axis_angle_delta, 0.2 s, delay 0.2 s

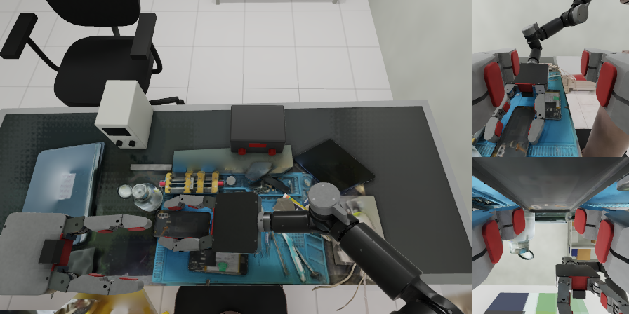R 383 155 21, 4 95 -31, -100 5 3, 70. L 297 146 204, 0 -100 -6, -100 0 -3, 99. Base. Camera 278 -53 732, 39 2 -92, 1 -100 -2

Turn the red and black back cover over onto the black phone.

right position: 0.0 0.0 0.0; gripper: 6.9
left position: 0.0 0.0 0.0; rotation: -0.39 -0.55 -0.74 0.1; gripper: 9.6
base: 0.0 0.0 0.0
